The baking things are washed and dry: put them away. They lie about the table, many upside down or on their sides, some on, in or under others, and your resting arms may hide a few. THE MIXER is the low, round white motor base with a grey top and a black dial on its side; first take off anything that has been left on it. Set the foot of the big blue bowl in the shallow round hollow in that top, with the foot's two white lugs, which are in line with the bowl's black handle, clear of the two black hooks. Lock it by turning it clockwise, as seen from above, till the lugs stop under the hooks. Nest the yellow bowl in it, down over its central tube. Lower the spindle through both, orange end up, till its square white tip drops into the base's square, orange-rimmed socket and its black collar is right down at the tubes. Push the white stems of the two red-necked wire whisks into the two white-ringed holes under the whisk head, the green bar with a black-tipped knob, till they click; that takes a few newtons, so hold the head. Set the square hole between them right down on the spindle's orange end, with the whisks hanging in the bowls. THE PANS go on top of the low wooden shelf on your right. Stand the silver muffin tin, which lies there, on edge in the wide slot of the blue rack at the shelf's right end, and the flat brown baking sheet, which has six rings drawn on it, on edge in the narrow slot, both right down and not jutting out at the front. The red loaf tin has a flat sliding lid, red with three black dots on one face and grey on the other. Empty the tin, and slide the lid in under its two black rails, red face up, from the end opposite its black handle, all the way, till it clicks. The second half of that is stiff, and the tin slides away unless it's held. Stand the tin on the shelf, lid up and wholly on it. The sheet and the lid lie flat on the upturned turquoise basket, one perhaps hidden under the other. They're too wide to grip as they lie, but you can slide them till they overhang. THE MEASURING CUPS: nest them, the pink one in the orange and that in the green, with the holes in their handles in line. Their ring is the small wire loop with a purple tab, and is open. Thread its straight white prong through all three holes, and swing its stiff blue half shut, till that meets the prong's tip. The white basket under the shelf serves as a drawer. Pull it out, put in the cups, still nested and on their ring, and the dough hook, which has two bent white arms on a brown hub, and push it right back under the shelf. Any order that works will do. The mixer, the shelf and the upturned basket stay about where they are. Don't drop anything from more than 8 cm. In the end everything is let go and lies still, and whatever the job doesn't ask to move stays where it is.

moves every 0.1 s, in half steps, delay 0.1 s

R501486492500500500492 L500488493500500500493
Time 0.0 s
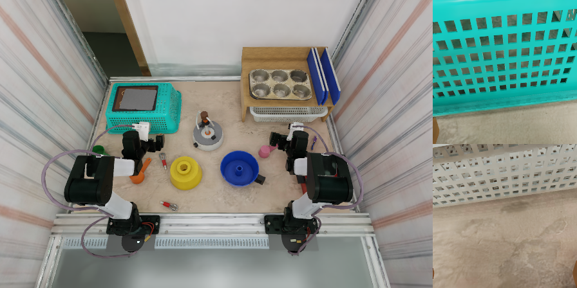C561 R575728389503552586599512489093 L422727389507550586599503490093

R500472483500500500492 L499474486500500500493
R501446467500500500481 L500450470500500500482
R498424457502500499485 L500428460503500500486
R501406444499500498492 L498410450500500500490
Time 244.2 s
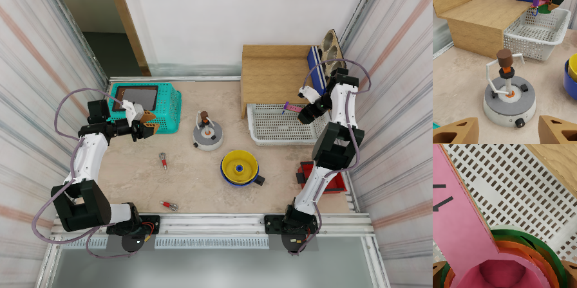C561 R592706398478595523574501567066 L443678374586530541543499410038

R510556520515500494500
R507554517512500493500
R507554512511500495500
R504550509509500496500
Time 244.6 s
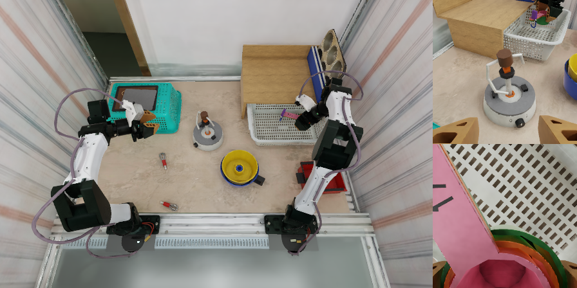C561 R592718398478595523574501567066 L443678374586530541543499410038

R504552505508502497500
R503546508508500497500
R504542509508500497500
R505540511506502495500
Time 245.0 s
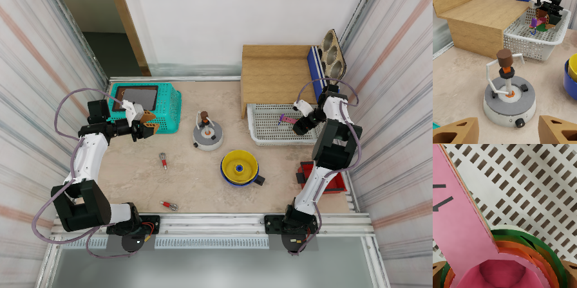C561 R592725397478595523574501567066 L443678374586530541543499410038

R504540509
R504538505
R501534502502500499500
R500530497
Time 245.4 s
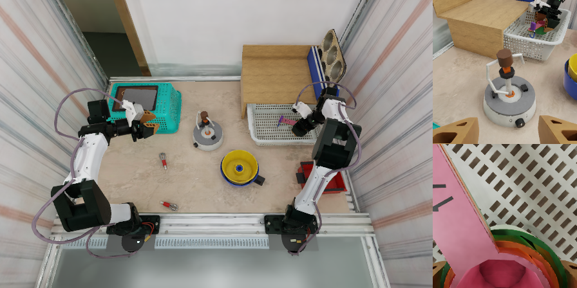C561 R592729398478595524574500567066 L443678374586530541543499410038

R499530496499502498500
R499532491497502500500
R500530493
R498526494
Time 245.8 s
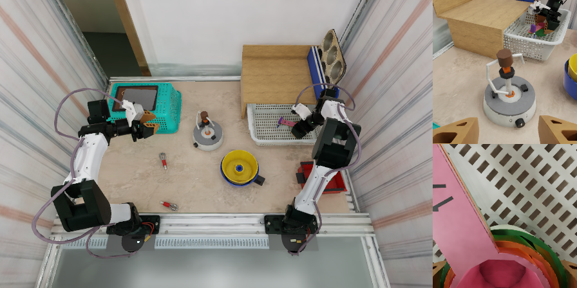C561 R592731397478595523574501567066 L443678374586530541543499410038

R499522496
R500518497
R500516497
R500516497
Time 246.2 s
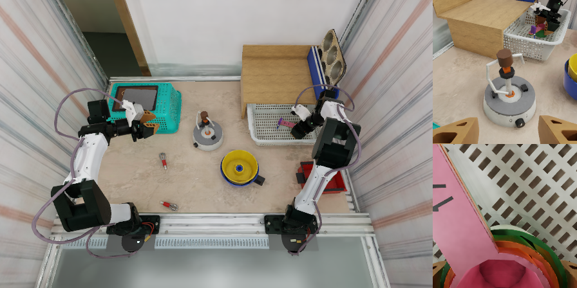C561 R592732397478595523574501567066 L443678374586530541543499410038

R500516497
R502512499
R500508500
R502508499
